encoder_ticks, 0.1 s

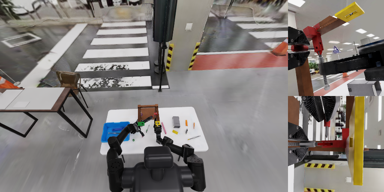R joints -35 -19 79 -62 -39 -33 -53, 593 -78 167, 100 1 2, 1 -100 2, 13. L joints -50 22 -71 -44 -62 -24 48, 589 -17 218, 48 -87 13, 27 0 -96, 12. Camera -84 47 1376, 65 1 -76, -2 -100 -3
1653,1833,2950,1346,1607,1672,1450,13,1476,2296,1238,1551,1341,1779,2590,12

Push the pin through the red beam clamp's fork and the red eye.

1653,1832,2950,1344,1607,1673,1450,0,1475,2288,1238,1566,1345,1772,2601,0
